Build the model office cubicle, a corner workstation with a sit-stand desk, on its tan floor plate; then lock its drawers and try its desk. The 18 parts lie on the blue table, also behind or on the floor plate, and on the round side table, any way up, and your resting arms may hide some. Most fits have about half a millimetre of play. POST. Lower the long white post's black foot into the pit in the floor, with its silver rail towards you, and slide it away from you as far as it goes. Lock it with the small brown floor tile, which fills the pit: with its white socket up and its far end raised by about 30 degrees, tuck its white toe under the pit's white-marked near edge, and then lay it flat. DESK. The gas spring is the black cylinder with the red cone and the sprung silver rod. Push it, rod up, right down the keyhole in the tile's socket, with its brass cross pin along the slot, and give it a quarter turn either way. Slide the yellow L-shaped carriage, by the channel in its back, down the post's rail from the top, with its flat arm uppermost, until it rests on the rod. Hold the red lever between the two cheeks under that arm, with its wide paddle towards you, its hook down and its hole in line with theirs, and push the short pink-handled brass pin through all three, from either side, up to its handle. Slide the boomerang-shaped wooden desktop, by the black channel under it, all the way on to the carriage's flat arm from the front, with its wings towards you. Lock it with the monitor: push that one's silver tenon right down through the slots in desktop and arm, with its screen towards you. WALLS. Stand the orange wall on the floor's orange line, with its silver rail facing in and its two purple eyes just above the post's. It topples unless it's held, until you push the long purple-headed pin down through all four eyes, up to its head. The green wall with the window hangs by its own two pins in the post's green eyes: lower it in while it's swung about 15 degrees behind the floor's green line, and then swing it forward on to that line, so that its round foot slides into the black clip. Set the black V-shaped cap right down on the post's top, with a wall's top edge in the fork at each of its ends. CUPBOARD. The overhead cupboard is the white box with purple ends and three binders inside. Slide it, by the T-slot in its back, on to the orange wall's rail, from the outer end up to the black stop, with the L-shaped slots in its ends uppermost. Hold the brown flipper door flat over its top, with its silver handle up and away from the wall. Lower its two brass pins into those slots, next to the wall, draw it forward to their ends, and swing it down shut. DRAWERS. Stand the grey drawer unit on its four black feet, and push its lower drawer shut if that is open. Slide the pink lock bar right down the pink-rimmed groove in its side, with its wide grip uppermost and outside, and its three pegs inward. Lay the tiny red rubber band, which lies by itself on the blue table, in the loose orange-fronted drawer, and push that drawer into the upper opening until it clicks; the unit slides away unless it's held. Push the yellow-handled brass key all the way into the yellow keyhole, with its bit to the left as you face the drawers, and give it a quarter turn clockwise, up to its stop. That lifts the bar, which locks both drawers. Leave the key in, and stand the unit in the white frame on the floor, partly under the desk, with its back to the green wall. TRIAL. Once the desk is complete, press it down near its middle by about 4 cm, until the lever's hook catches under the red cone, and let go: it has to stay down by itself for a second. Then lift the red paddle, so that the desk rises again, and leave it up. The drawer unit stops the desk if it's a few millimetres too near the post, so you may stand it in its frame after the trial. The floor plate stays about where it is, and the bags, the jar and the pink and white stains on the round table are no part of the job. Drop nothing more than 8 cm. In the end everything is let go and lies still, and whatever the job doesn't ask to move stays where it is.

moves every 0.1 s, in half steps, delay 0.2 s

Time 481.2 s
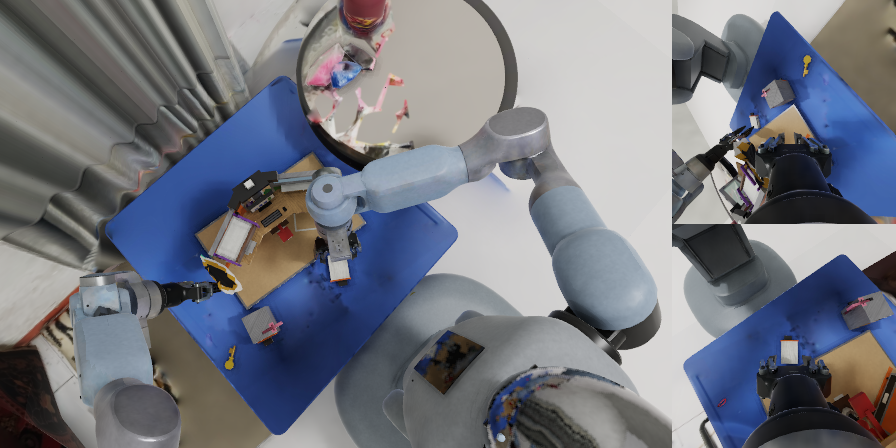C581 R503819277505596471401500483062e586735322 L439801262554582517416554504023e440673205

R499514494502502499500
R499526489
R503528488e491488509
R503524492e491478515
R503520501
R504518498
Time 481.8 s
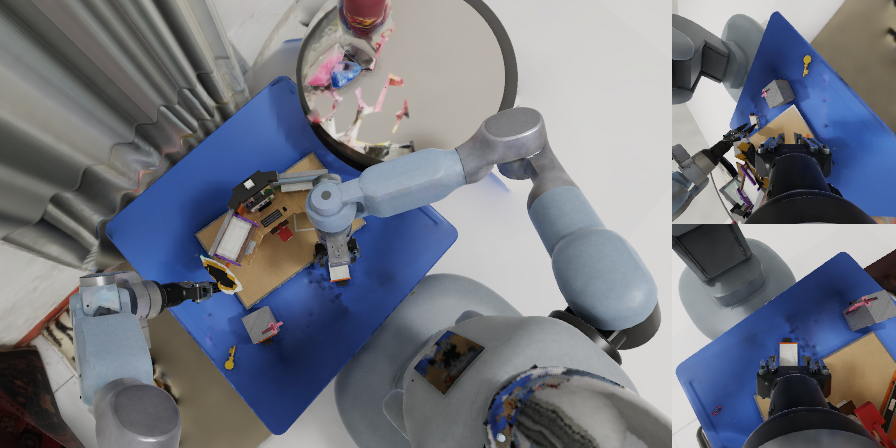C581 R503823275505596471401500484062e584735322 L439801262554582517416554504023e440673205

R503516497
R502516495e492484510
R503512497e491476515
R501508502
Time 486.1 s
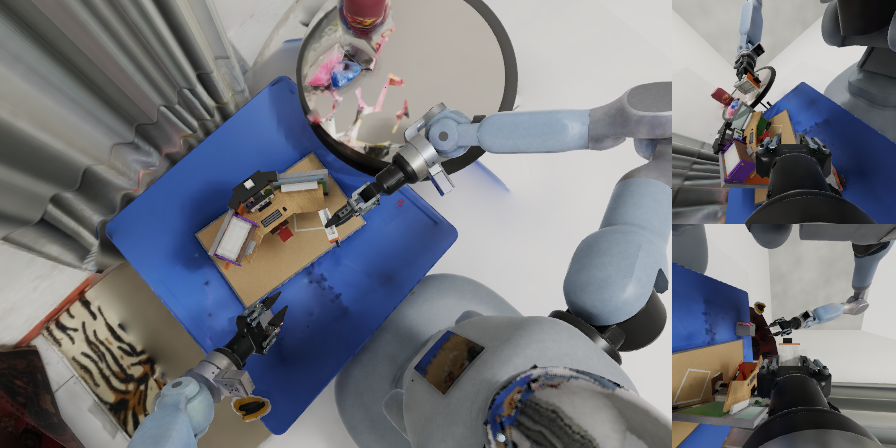C581 R496759289420506440496400495045e636712323 L474784255548561563536552423036e439655174

R497502508e485492511 L529484496492474473500e498522439
L530484497494474472500e498530424
L526480504496474471500
L528482503496476471500
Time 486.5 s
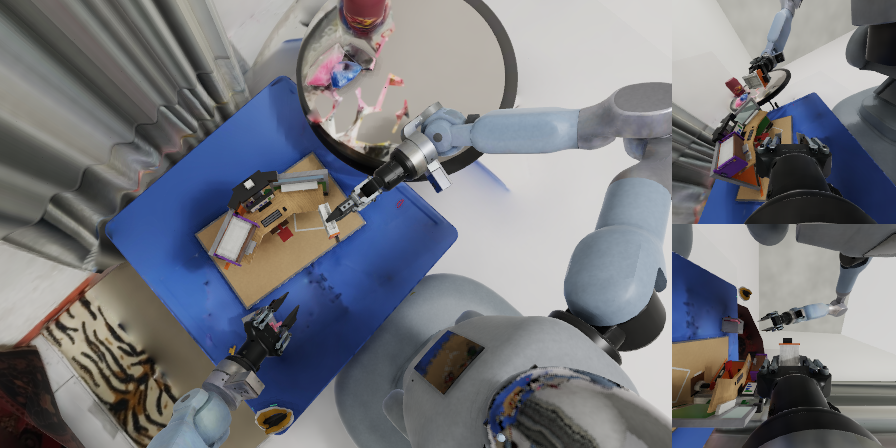C581 R496756290421495439507400499045e633714324 L478782255546557568557541428036e439656168

L527484501496476471500e504528446
Re493486510 L528486498495478469500e505536434
Re492484510 L524480504497476469500
L523482507495478469500
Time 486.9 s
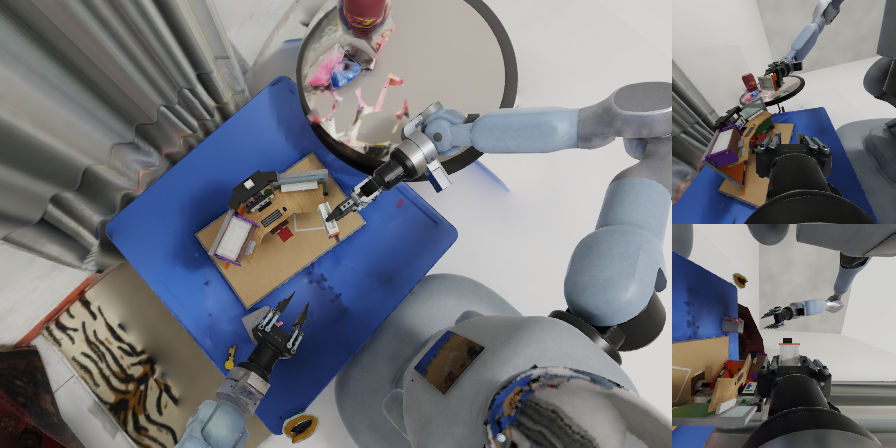C581 R496756291421495439508400498045e632713324 L483778256543550576578522442036e440661157

L526484504495480469500e508532455
L524482504497480469500e511540442
L522482505498478468500
L523482507498480468500
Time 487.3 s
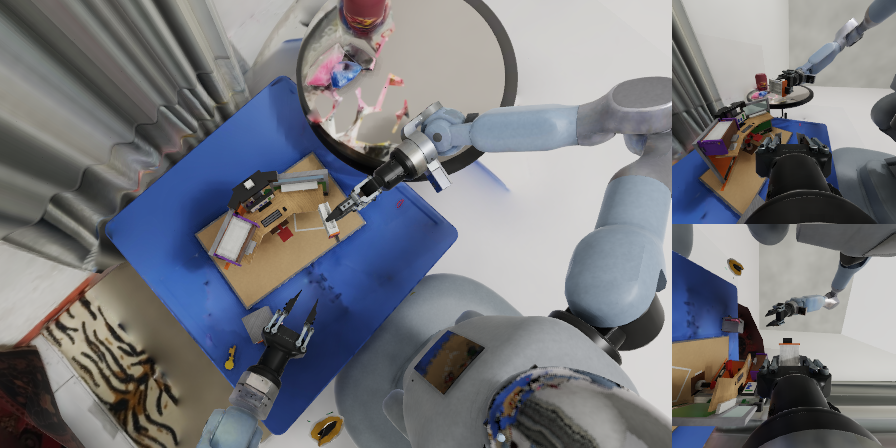C581 R496756291421495439507400498045e631711326 L488774257540543581589501455036e441666149

Re493488508 L522484505496480467500
Re492486510 L519484507497480469500e511536462
L520482506498482468500e513542457
L517484508499482465500
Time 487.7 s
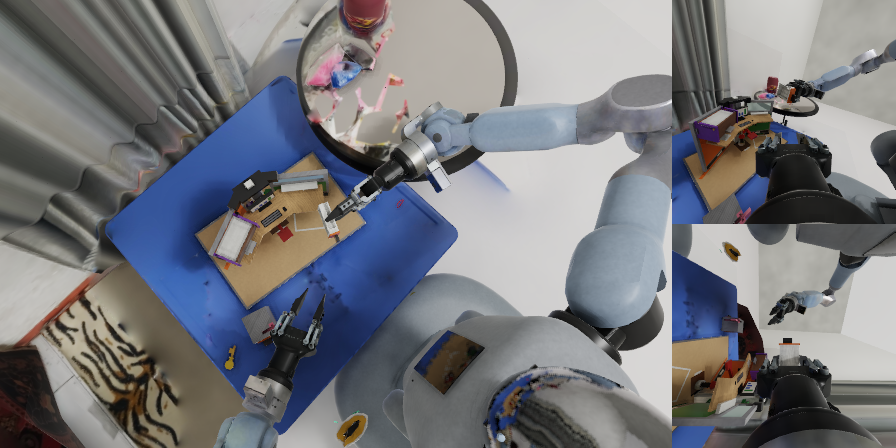C581 R496756291421495439508400498045e631711326 L491771259536537586593479470036e441671144

L518484510499482465500
L517486508499484465500e506530484
L519486507499486465500e509534481
Re493488508 L510486508499484465500
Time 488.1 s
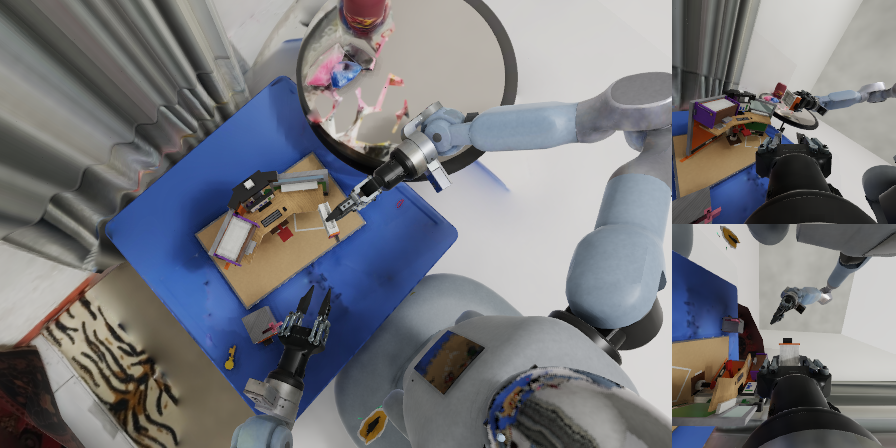C581 R496756291421495439507400498045e630710327 L494768261533529590588456482036e443677140

Re493488508 L513484509499484465500
L514486511500486467500
L516486510502488466500e504532494
L512488512501488464500e506536489
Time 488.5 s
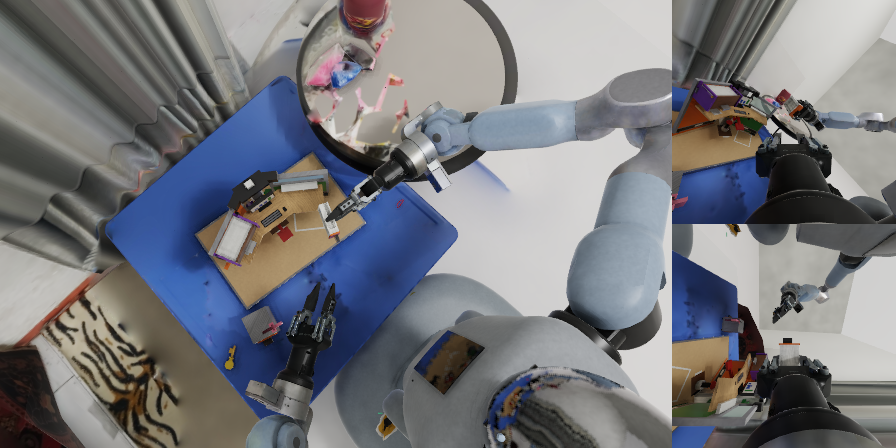C581 R496756291421495439507400498045e630708328 L496765263528522593575435492036e443683138

L507488510500488462500
L508488512501490464500
L508490512502490466500
Re493488508 L506490513504490465500e503534501
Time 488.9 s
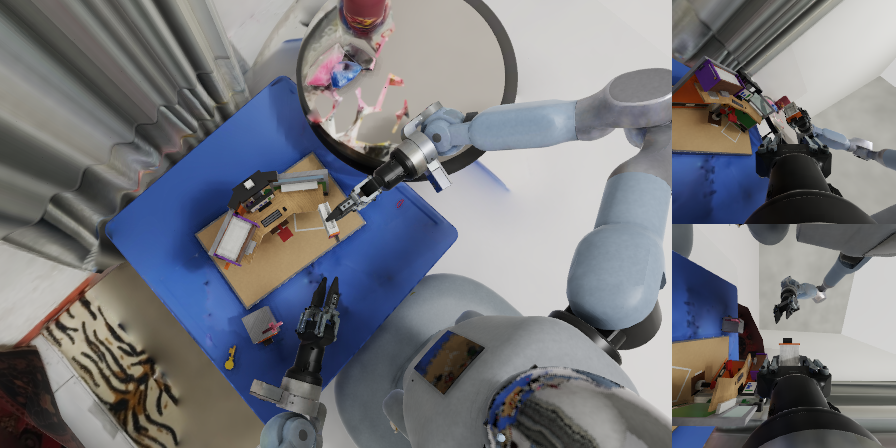C581 R496756291421495439507400498045e630708328 L498761265524514596556417498036e444689138

Re491486509 L504492514503490463500e505538497
L500494513502490466500
L501494511503494472500
L502496508503496477500
